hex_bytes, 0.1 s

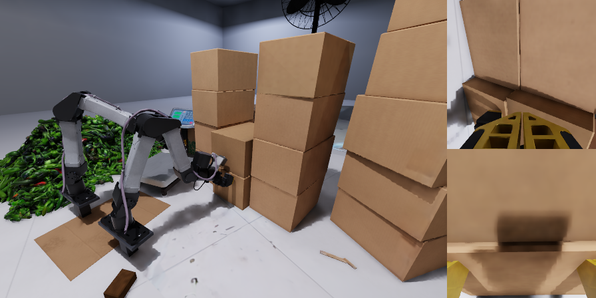R 5 462 819, 67 38 64, 69 0 -72, 93. L -204 322 891, 62 51 59, 38 -86 34, 0. Camera 615, 0 36 93, 100 0 0

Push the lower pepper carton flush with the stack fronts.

81F80086B8057F17FF007800800800800800800FFF
